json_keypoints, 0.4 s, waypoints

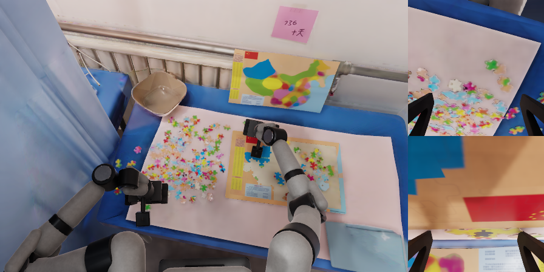R 626 -258 14, 57 -17 -81, 27 96 -1, 88. L 306 178 109, -2 -2 -100, 0 100 -2, 89. Camera -3 6 1101, 49 -2 -87, -4 -100 0
{"right": {"points": [558.1, -238.0, 110.6, 611.3, -309.9, 14.1, 640.8, -205.8, 13.4]}, "left": {"points": [308.4, 179.8, 228.9, 306.2, 232.4, 108.1, 306.4, 123.1, 109.9]}}

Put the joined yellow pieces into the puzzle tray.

{"right": {"points": [559.2, -237.6, 108.9, 613.1, -309.1, 12.2, 642.5, -204.1, 12.4]}}
